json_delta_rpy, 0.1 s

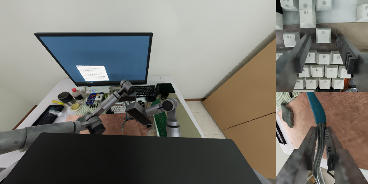R 350 76 150, 7 68 -73, -25 -69 -67, 10. L 553 98 16, 11 1 -99, 6 -100 0, 31. Base. Head 0 50. Camera 145 -3 666, 66 1 -75, 3 -100 1

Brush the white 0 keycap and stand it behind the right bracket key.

{"right": {"grip": 0.00}, "left": {"position": {"x": -0.7, "y": 0.1, "z": -1.3}, "rotation": {"roll": 0.0, "pitch": 0.0, "yaw": 0.1}, "grip": 0.32}}
